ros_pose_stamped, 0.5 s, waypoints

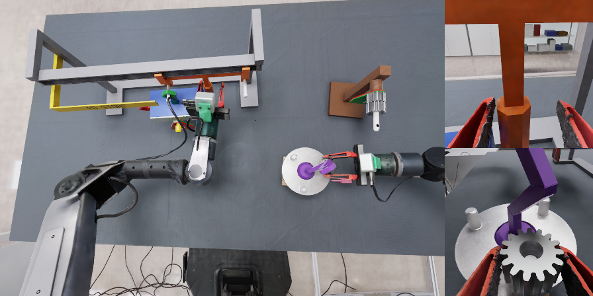R 335 -265 120, 2 96 -28, 100 -2 -1, 42. L 548 52 196, 99 -13 -6, -13 -99 -3, 51. Camera 304 -8 717, 15 7 -99, -2 -100 -7
right_pose: {position: {x: 0.3353, y: -0.2645, z: 0.1197}, orientation: {x: -0.573, y: -0.557, z: -0.428, w: 0.422}}
right_gripper: {position: 0.0421}
left_pose: {position: {x: 0.5481, y: 0.0517, z: 0.1957}, orientation: {x: 0.726, y: -0.058, z: 0.684, w: 0.034}}
left_gripper: {position: 0.0505}

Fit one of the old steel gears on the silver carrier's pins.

right_pose: {position: {x: 0.3363, y: -0.2633, z: 0.1152}, orientation: {x: -0.571, y: -0.557, z: -0.431, w: 0.421}}
right_gripper: {position: 0.0256}
left_pose: {position: {x: 0.5481, y: 0.0516, z: 0.1958}, orientation: {x: 0.726, y: -0.058, z: 0.684, w: 0.034}}
left_gripper: {position: 0.0507}
